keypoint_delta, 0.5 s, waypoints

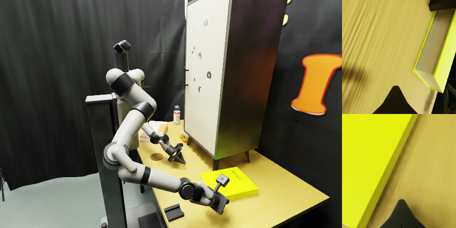R 234 629 567, 63 64 44, 60 -5 -80, 0. L 81 632 858, 75 52 -41, 45 -86 -25, 0. Camera 672, 0 34 94, 100 0 0

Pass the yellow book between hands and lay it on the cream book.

R513505492485505511491499518 L555503466501498499501499499
